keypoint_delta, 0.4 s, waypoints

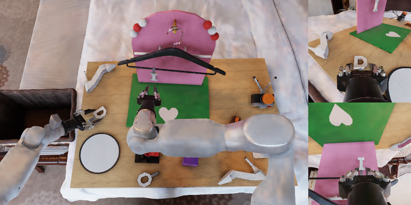R -29 800 434, 8 47 88, -99 -4 11, 22. L -303 992 383, 64 55 54, 65 0 -76, 62. Camera 1077, -2 91 41, 100 2 0

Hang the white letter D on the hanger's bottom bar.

R500498501505497503496499502 L501494500483501520517501479
